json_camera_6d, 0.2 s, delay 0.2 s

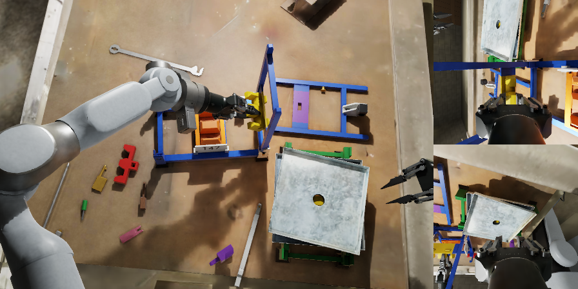R 394 115 945, -63 40 67, 20 91 -36, 33. L 100 -79 1089, 78 15 61, -62 28 73, 22. Camera 1149, 0 -32 -95
{"right": {"position": [0.394, 0.115, 0.945], "rotation": [0.750, 0.093, 0.655, 0.201, 0.911, -0.359], "gripper": 0.033}, "left": {"position": [0.100, -0.079, 1.089], "rotation": [0.060, 0.947, -0.316, -0.624, 0.282, 0.729], "gripper": 0.022}}

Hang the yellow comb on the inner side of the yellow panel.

{"right": {"position": [0.394, 0.115, 0.945], "rotation": [0.750, 0.092, 0.655, 0.201, 0.912, -0.358], "gripper": 0.033}, "left": {"position": [0.101, -0.076, 1.094], "rotation": [0.057, 0.946, -0.319, -0.464, 0.308, 0.831], "gripper": 0.000}}
